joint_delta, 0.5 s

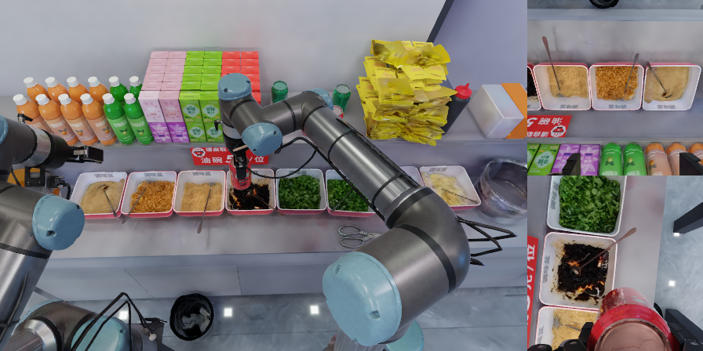R joints 117 -78 85 -97 -90 -68, 454 30 396, 1 0 -100, -100 -9 -1, 66. L joints 72 -127 112 -104 -81 -17, 377 410 546, 50 0 -87, -1 100 -1, 88. Camera -115 -7 1170, 57 -3 -82, -3 -100 2

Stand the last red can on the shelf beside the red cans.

R476460512529500480482
